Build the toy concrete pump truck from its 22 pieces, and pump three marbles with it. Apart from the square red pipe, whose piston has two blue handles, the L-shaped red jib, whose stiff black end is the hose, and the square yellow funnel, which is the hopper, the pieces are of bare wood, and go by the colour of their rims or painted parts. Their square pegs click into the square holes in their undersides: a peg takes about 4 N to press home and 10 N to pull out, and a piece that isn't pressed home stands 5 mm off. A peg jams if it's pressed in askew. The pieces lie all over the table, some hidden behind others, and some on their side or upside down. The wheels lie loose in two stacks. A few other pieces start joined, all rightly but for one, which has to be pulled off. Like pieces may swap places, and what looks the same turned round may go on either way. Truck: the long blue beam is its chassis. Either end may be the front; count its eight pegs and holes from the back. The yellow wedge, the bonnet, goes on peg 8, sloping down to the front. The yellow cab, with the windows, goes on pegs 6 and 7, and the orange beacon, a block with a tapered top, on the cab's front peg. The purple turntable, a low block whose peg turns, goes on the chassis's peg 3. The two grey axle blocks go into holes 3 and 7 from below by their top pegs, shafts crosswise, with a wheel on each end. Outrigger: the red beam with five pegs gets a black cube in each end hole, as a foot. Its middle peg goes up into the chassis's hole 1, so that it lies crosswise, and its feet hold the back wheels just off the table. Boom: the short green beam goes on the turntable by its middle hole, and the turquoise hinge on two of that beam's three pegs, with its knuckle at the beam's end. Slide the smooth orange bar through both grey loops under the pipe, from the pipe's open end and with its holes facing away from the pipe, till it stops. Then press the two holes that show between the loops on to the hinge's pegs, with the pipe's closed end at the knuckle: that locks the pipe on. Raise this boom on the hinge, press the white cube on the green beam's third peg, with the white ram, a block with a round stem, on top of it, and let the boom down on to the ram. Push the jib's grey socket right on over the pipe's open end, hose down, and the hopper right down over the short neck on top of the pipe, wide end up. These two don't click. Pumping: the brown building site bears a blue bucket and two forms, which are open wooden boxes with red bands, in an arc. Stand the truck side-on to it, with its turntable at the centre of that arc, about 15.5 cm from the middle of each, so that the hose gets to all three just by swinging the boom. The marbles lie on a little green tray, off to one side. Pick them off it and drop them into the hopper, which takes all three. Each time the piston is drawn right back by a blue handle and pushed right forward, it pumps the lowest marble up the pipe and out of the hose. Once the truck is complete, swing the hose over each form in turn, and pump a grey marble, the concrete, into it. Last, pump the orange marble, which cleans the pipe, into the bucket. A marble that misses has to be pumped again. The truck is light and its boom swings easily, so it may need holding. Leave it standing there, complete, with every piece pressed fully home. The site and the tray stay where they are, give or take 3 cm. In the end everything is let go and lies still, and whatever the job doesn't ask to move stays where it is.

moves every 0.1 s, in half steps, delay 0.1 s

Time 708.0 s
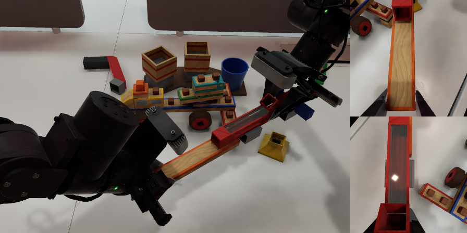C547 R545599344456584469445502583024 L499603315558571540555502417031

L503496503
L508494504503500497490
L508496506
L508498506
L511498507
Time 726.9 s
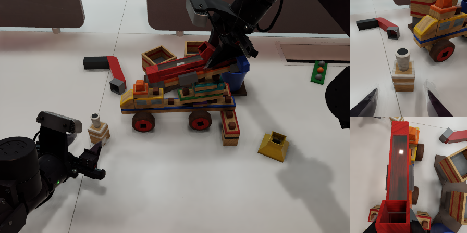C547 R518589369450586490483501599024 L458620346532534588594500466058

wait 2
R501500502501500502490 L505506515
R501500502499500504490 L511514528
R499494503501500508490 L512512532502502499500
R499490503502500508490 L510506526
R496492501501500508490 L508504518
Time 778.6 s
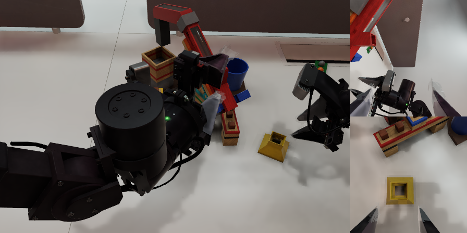C547 R563611346450582527547499588048 L519567334557501582501400501071

R499504492
R501504489
R501504489
R501504489
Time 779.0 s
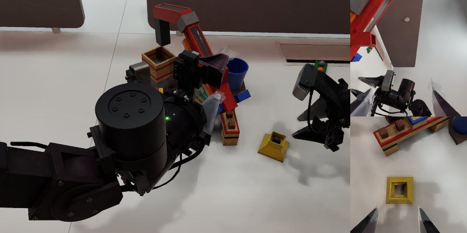C547 R563611346450583527547500588048 L519567334557501582501400501071

R499502492
R498502494
hold
hold
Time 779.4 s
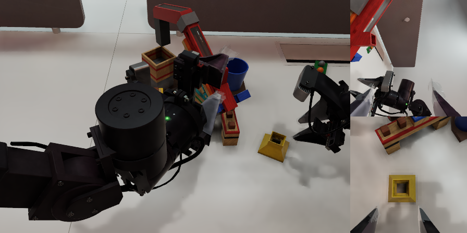C547 R563612345450583525547501588048 L519567334557501582501400501071

hold
R487520506
R478536511
R478540515
R485530517
R488524516
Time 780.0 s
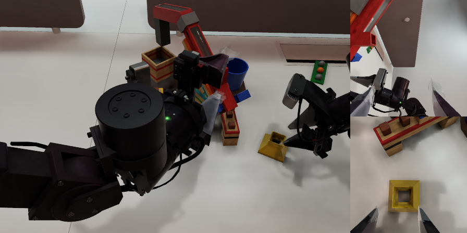C547 R559618347449583524545502589048 L519567334557501582501400501071

R492520513502504499500
R497512509
R499510509
R495512510
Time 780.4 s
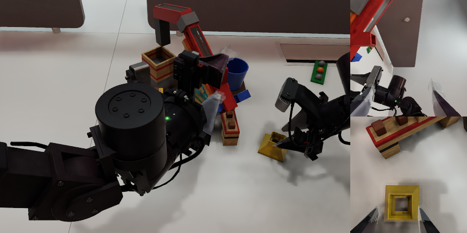C547 R558621348449582525546502589048 L519567334557501582501400501071

R494514508
R494514508
R496514508
R498510507
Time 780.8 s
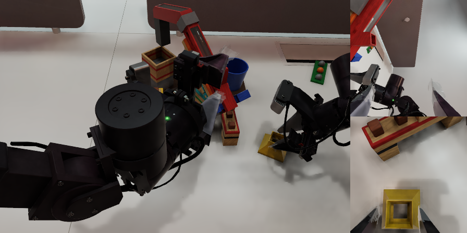C547 R556624349449582524546503589048 L519567334557501582501400501071

R500504506
R502502506
R504502505501502497460
R504500505501502497460
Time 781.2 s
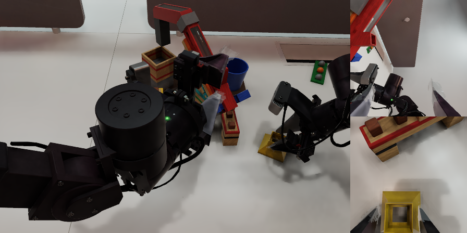C547 R556624349449582524546503589034 L519567334557501582501400501071

R504500505501502497467
R503502503501502497470
R503502503501502497470
R501500502501502497470
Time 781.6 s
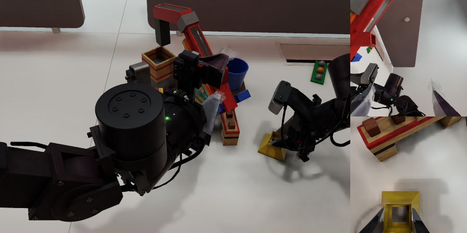C547 R556624349449582525547502588031 L519567334557501582501400501071

R500500500
hold
hold
hold
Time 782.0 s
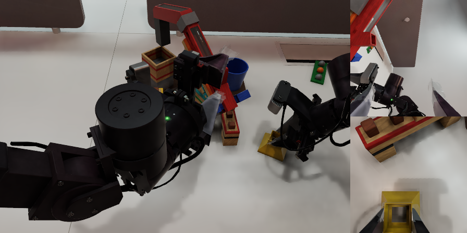C547 R556624350450583526547501588031 L519567334557501582501400501071

R504486499
R506470498
R499442498493504511490
R495424497488510523490
R489426491481514533490
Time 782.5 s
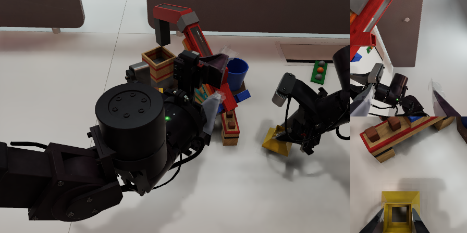C547 R558616350449582526551504586031 L519567334557501582501400501071

R484432488479516538490
R482436489477516539490
R482436491477516541490
R482438491477516541490
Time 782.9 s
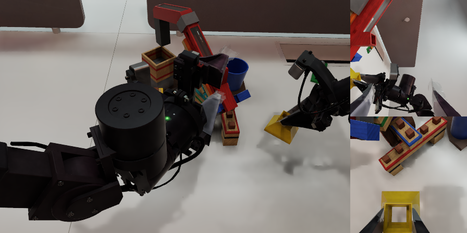C547 R556605349436573522558526577031 L519567334557501582501400501071

R482438491477518541490
R481434492479518540490
R483434493479518540490
R483434493479518540490
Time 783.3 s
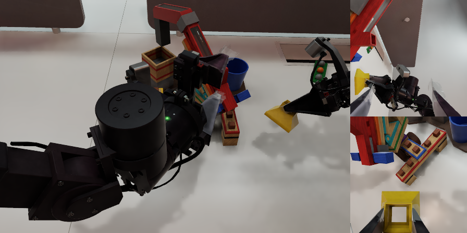C547 R555595348425562523559549564031 L519567334557501582501400501071

R483436493479516540490
R479438494480516542490
R480438496480518542490
R478440497480518542490
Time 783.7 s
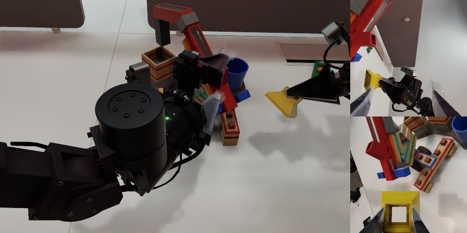C547 R552586347416548526554569549031 L519567334557501582501400501071

R476442497479516540490
R474446498479516540490
R472448498481516540490
R468452500481516540490
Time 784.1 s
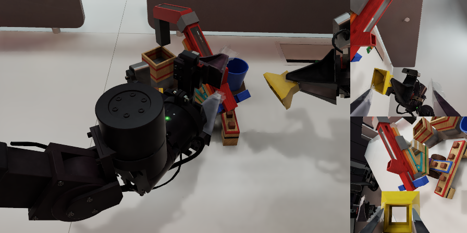C547 R549579347412533533543585531031 L519567334557501582501400501071

R466452500481514540490
R462456499481514540490
R460458500483516539490
R465462503484518535490
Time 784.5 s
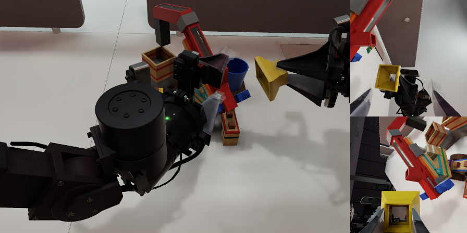C547 R542574347410517540525596514031 L519567334557501582501400501071

R472464505486514530490
R476470503491512524490
R486480502496506514490
R490480501497506511490
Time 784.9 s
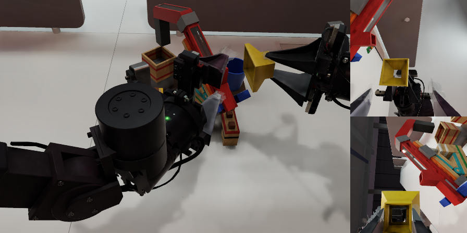C547 R537571348412508547512599504031 L519567334557501582501400501071

R487482500497506511490
R485482500496506514490
R485482500496506514490
R485480500498506513490
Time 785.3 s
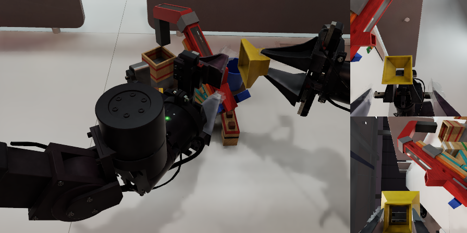C547 R535569348414505550505600499031 L519567334557501582501400501071

R489482499499504511490
R496484499502502506490
R498488501
R500490500
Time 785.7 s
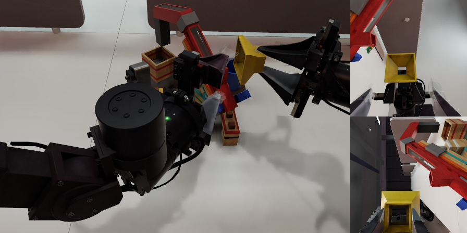C547 R534568348415503552501600496031 L519567334557501582501400501071

R497490499
R497490499
R499492498
R500494500
R500494500
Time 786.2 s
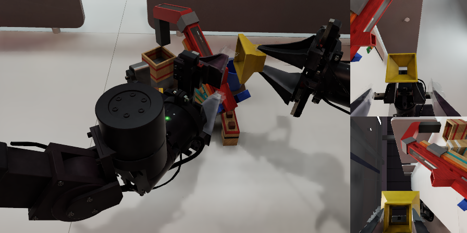C547 R533568348415502552500600497031 L519567334557501582501400501071

R500496500
hold
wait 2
L514500517
L528500535
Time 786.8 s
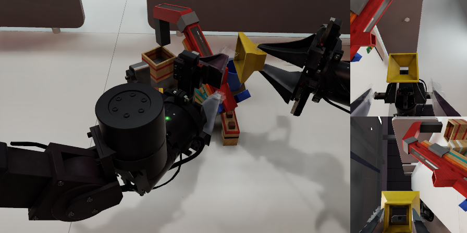C547 R533567348415501552500600498031 L520567335557501582501400501071

L534500540499502498500
L530500535
L526500528
L522500522
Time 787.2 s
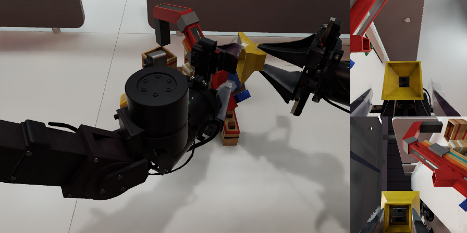C547 R533567348415501552500600498031 L525568342556502583501400501071

L514498512
L511498509501504496500
L512498511
L512498511
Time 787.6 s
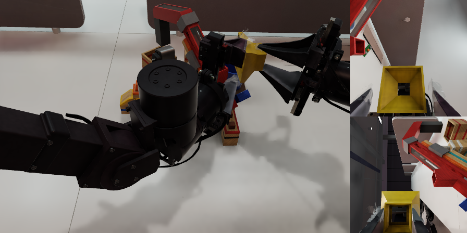C547 R533567348415501552500600498031 L528568345557501582500400501071

L511496509
L511498509
L510498512
L507498508
